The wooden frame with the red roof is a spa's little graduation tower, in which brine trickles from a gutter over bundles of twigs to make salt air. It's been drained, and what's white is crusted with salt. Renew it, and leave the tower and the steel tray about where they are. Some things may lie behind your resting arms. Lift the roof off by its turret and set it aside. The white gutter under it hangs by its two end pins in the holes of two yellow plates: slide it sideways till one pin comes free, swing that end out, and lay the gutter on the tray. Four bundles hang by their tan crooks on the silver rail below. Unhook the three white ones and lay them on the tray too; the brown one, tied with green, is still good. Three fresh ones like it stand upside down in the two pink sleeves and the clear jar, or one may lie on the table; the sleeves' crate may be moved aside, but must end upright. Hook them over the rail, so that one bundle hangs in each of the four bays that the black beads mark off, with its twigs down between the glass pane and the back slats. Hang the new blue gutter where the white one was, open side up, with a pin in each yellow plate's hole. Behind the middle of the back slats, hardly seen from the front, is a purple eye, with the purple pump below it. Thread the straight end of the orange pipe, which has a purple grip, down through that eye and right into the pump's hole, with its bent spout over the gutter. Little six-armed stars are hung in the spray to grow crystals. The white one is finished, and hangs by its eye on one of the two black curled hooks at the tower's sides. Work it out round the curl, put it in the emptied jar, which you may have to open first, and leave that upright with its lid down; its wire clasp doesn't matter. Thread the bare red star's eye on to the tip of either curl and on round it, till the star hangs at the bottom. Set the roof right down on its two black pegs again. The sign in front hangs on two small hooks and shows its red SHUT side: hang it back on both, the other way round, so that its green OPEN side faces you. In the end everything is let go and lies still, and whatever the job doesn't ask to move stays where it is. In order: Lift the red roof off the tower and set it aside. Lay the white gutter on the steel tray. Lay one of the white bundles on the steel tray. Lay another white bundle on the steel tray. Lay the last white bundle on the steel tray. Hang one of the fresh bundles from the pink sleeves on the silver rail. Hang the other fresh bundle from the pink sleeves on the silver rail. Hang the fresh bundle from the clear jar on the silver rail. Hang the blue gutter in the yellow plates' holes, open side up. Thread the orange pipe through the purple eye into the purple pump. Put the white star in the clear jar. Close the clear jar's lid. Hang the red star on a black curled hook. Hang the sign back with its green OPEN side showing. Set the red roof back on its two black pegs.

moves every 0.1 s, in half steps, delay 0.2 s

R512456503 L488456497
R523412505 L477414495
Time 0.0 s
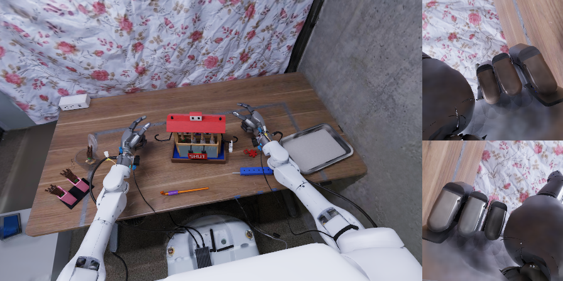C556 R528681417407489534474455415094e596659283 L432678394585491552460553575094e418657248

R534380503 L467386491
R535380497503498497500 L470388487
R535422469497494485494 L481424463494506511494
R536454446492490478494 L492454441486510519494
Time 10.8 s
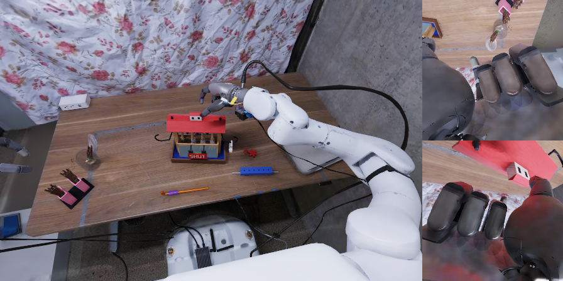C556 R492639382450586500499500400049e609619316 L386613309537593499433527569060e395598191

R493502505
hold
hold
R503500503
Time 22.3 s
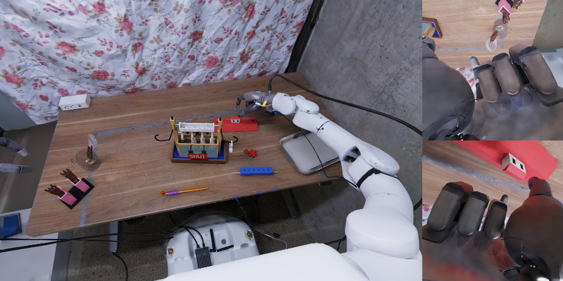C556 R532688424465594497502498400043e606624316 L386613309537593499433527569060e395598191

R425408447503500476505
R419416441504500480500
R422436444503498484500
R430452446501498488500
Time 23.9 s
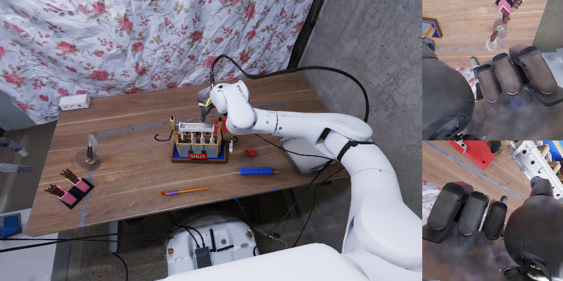C556 R492657389498600499498499400049e586610331 L386613309537593499433527569060e395598191

R481492484
R485494486e486476509
R488496487500500498500e488476508
R490492492
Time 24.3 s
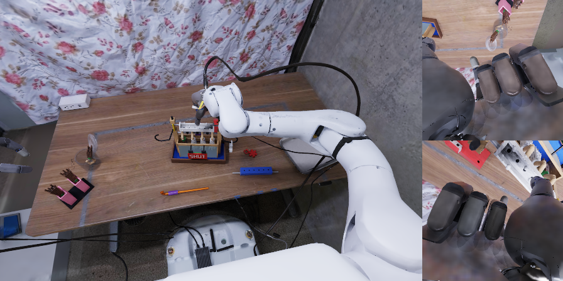C556 R488657385498600498498498400049e582608332 L386613309537593499433527569060e395598191

R488492489
R490496490
R493496492
R495498495e495488503
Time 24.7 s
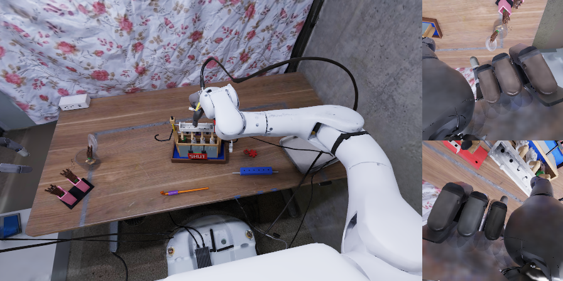C556 R486656384499600499498499400049e580605333 L386613309537593499433527569060e395598191

hold
R498494502
R498496500
hold
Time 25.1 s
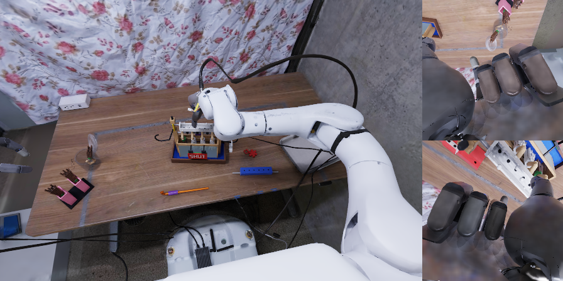C556 R486656383499600499498499400049e579604334 L386613309537593499433527569060e395598191

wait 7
R500518500
R500534500500500498500
R501544496
R503532497
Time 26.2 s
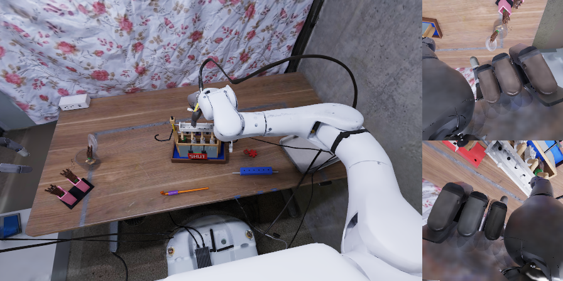C556 R485657383499600501499500400049e579605333 L386613309537593499433527569060e395598191

R502526498496502499500
R502524502
R502522500
R500520500
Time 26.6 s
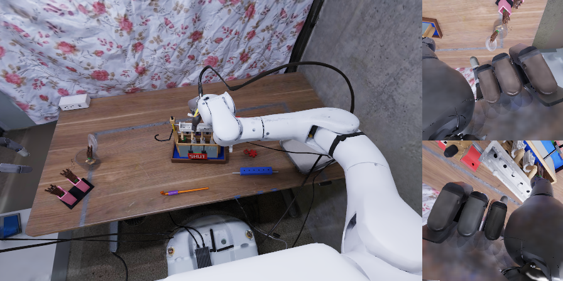C556 R485663383500600499498499400049e579608333 L386613309537593499433527569060e395598191

R500520500
R500520500
R500518500498500498500
R500514500
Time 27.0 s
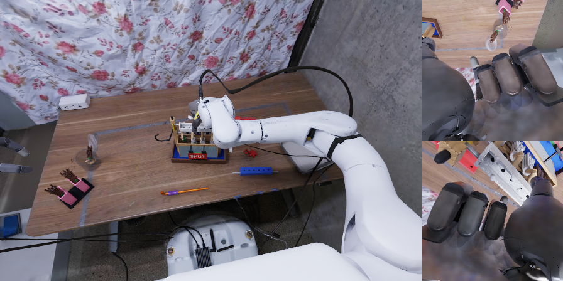C556 R485666383500600499498499400049e579610332 L386613309537593499433527569060e395598191

R502508500
R502504500
R502504500
R502504500
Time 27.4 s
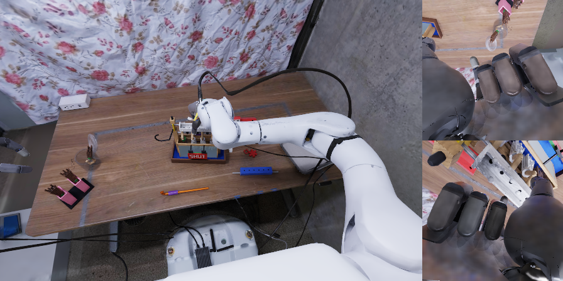C556 R485667383501600499498499400049e578611332 L386613309537593499433527569060e395598191

R502504500
R502504500
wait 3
R500500500500500500460
R500500500500500500460
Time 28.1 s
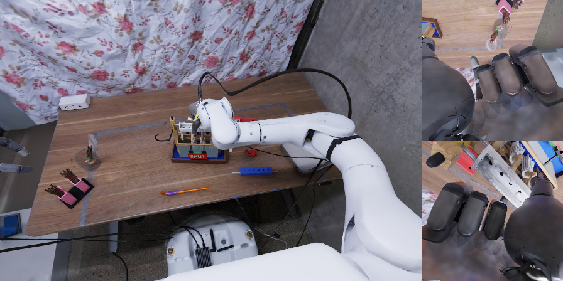C556 R485667383501600498498498400049e578611332 L386613309537593499433527569060e395598191

R500500500500500500476
R500500500500500500476
R500500500500500500476
hold
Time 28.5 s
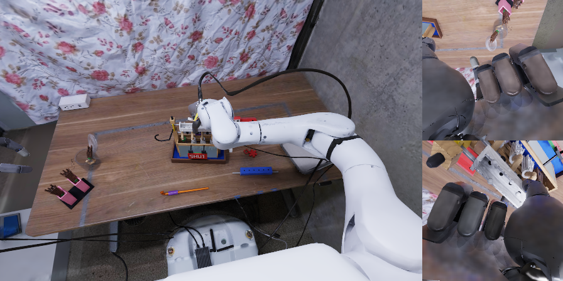C556 R485667383501600498498498400027e579611332 L386613309537593499433527569060e395598191

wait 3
R510498500
R521498498502500500490
R523498497504496501490
R519498496503494503490
R510498494502490502490
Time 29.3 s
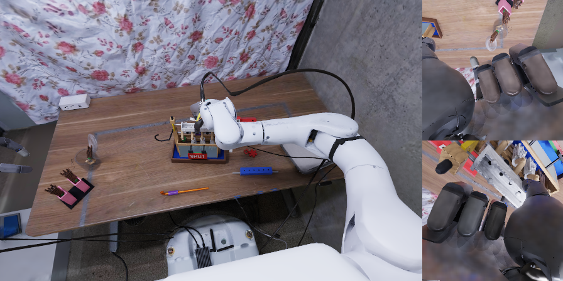C556 R488667383501600500499500400027e582611331 L386613309537593499433527569060e395598191

R504498491500488500490
R500498490500486500490
R498498491500486500490e521516488
R488498491500488502490e510516492
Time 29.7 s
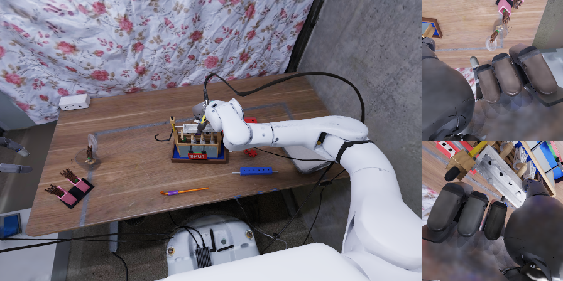C556 R489667381501600500507500400027e587612330 L386613309537593499433527569060e395598191

R478498489500488502490
R464496488502492500490
R455496490502494500490
R461478473
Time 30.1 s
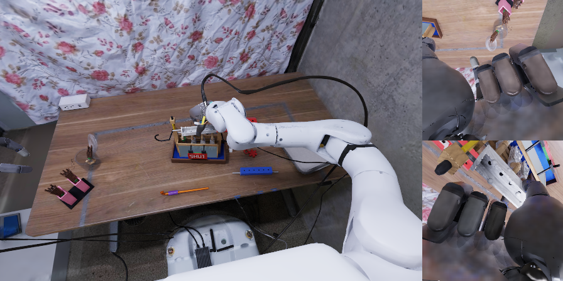C556 R486668379501600500515500401027e587614329 L386613309537593499433527569060e395598191

R476458460
R519438459
R558430468501498504490
R575440485
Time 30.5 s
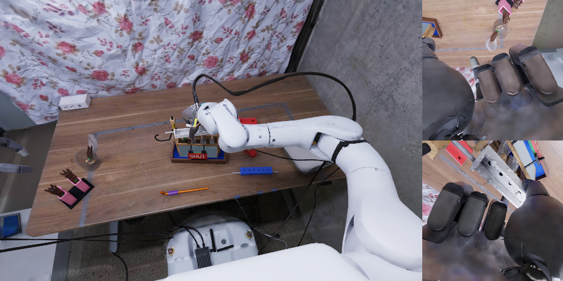C556 R482662372501600500517499401027e586611330 L386613309537593499433527569060e395598191

R569448492
R566456490503502503490
R540468494
R542478497
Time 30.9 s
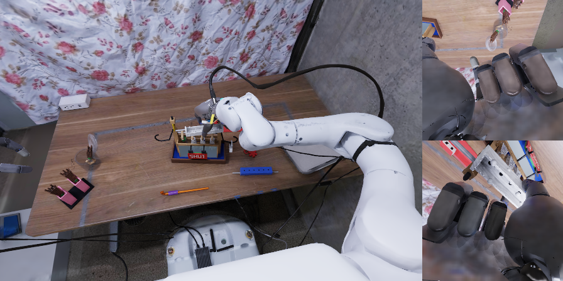C556 R497652369499600501516501401027e599606327 L386613309537593499433527569060e395598191

R559482494500500502490e565480465
R572476499501502504490e580476452
R547480502
R548484504
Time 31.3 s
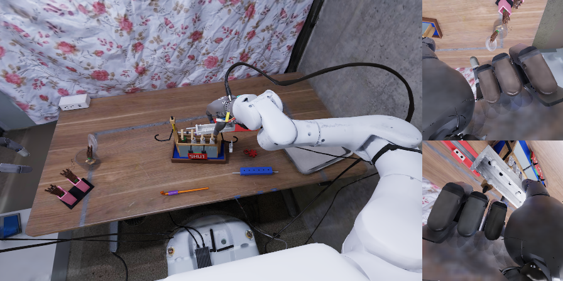C556 R507649368497600500516500401027e609603321 L386613309537593499433527569060e395598191

R562490499502500502490
R577488504503504503490
R550490505
R548496504
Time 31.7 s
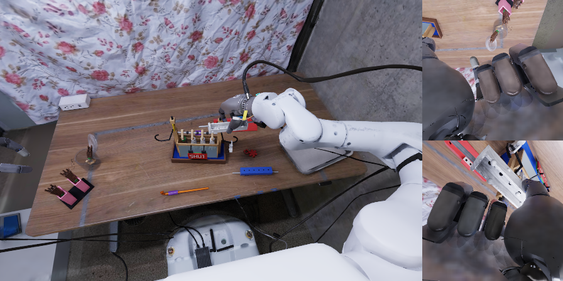C556 R519647369496600501515501401027e621600311 L386613309537593499433527569060e395598191

R559500502502500502490
R578500509
R554498507
R551504509502504498490
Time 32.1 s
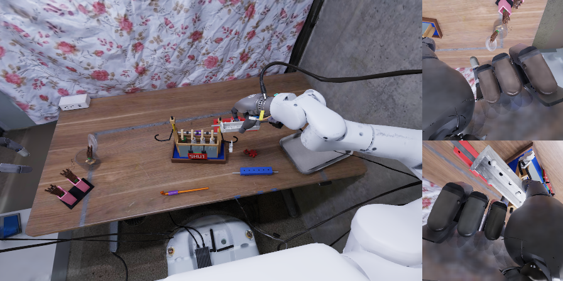C556 R530647369494600501514502401027e629596300 L386613309537593499433527569060e395598191

R560512507
R578520511502504502490e522562415
R563518503e518566428
R580526507e518580418
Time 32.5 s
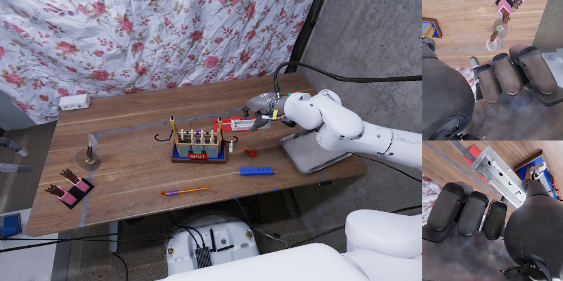C556 R537648371495600503513504401027e633597291 L386613309537593499433527569060e395598191

R600532511500506500490e515600411
R618540513498510500490e512610408
R602536510496510501490e506592426
R590540509494510501490
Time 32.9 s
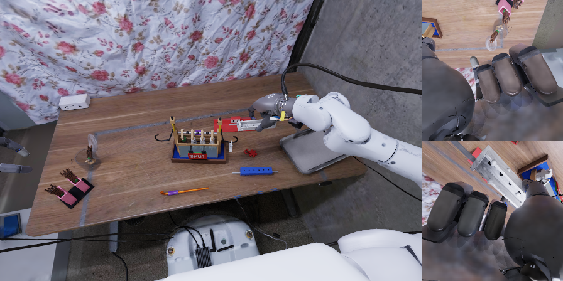C556 R546650373495600505515506401027e635608283 L386613309537593499433527569060e395598191

R571536511498506500490
R566536514e495544464
R541524509e494536478
R541526511
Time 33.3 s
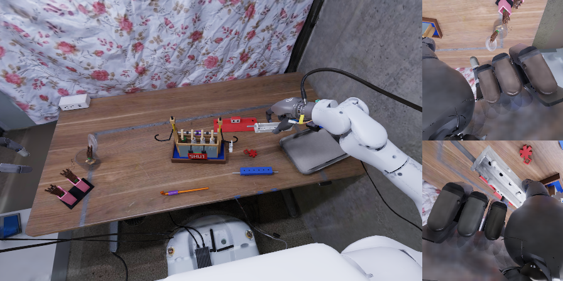C556 R562658376496600504511504401027e635619273 L386613309537593499433527569060e395598191

R550530517500502500490
R565540520
R541526511
R540528513498504498490
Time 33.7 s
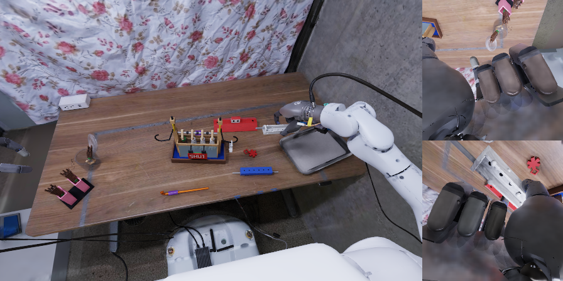C556 R571664378496600503510504401027e635624269 L386613309537593499433527569060e395598191

R547534518
R559544521
R539530510
R538530512496500499490
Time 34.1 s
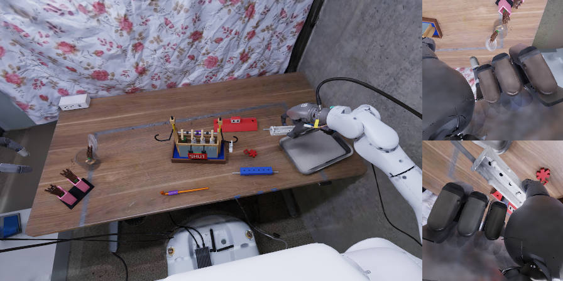C556 R580670382497600503509504400027e635625268 L386613309537593499433527569060e395598191

R545538518
R558546523498502498490
R538528514
R534526513
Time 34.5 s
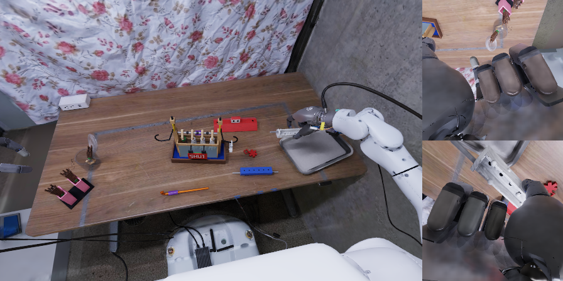C556 R589678385498600502509502400027e635624268 L386613309537593499433527569060e395598191

R542534521500498498490
R556546524
R535528516
R535528516498498500490
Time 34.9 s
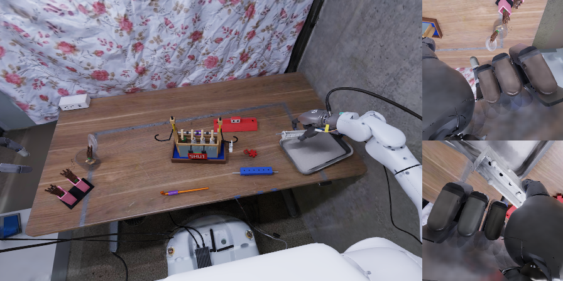C556 R597686388499600501510501400027e635624270 L386613309537593499433527569060e395598191

R542534521
R558544525498500498490e487512530
R535528516e488518520
R526526520502498502490
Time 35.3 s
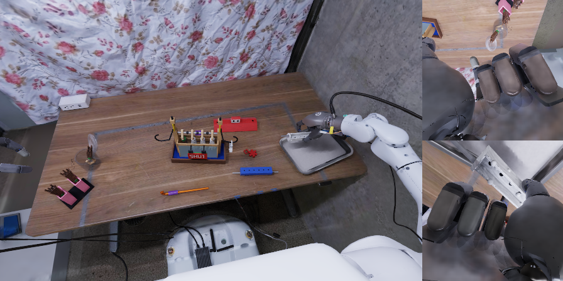C556 R606693391501600500512500401027e633624274 L386613309537593499433527569060e395598191

R536534524
R550546523498500500490
R529526517
R508526512
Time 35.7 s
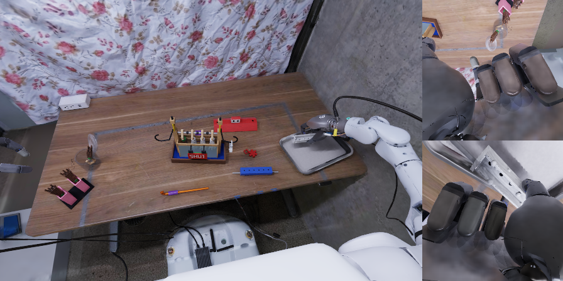C556 R614701394501600500513500401027e631626279 L386613309537593499433527569060e395598191

R498532508
R500540502
R499530504
R497518505
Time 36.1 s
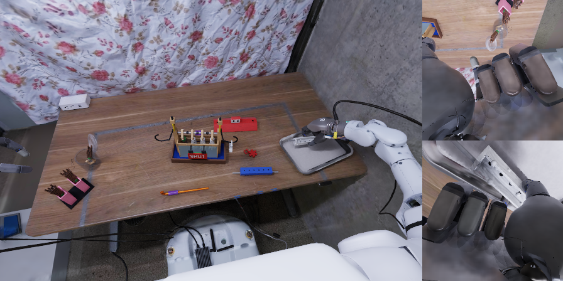C556 R615708395501600499513499401027e629628283 L386613309537593499433527569060e395598191

R497514505
R497512503
R497512503
R497512503
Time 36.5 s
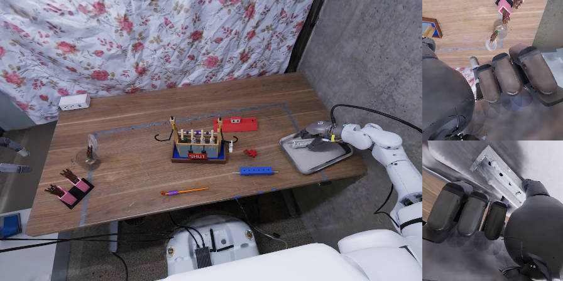C556 R616712395501600499513499401027e627629284 L386613309537593499433527569060e395598191

R497512503
R497512503
R497506503
R497500503
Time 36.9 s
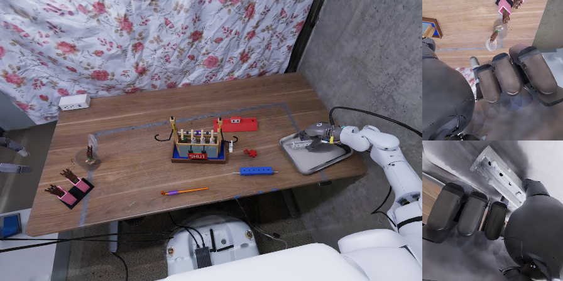C556 R616715395501600500513499401027e627630285 L386613309537593499433527569060e395598191

R497500503
R497500503
R498498502
hold
